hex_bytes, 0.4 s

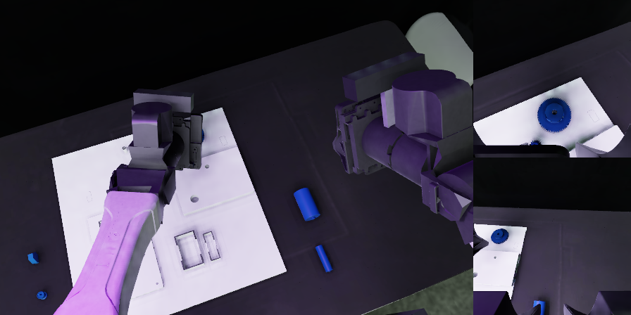R 165 531 270, -31 65 70, 92 1 40, 28. L -117 688 343, 8 64 76, 99 -1 -10, 58. Camera 761, -1 91 42, 100 1 0

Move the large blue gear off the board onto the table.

8008008008008008009F57B981485880281180735F
